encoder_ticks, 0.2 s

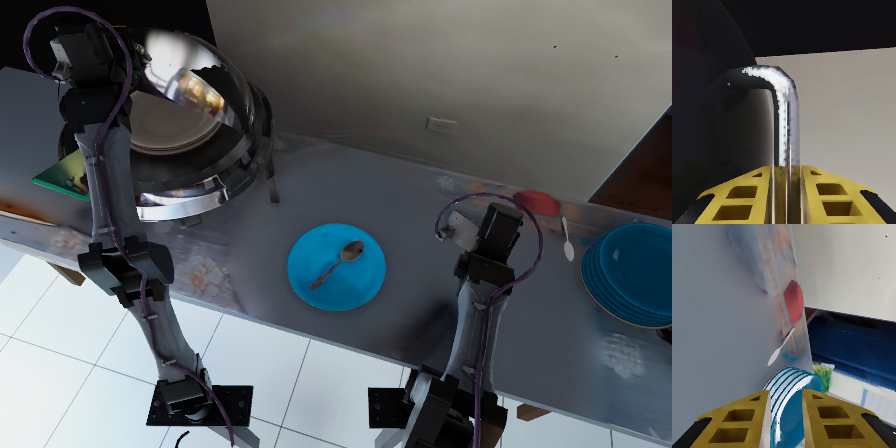R joints -23 60 49 -25 9 -83, 295 -384 229, 67 -46 -58, 48 -33 81, 14. L joints 14 116 145 -37 3 -85, 546 361 497, 97 20 -15, 16 -4 99, 11. Camera -166 -40 941, 56 -1 -83, 1 -100 2
1786,2734,2606,1764,2156,1101,14,2210,3371,3694,1628,2082,1077,11

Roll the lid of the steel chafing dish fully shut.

1786,2734,2606,1764,2156,1101,13,2245,3271,3583,1559,2112,1125,7
